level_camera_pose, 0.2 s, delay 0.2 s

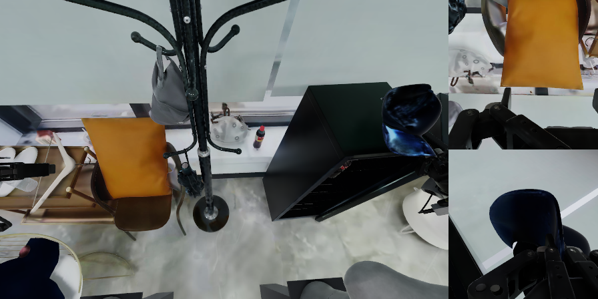R 647 470 314, -69 -48 54, 60 -80 6, 5. L -427 405 192, -2 87 49, -100 1 -6, 88. Camera 1617, 2 84 53, 100 -3 0
R662618328431452554560420506005 L393601298498587549400501494088

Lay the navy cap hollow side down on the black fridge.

R663618330430451552561421508000
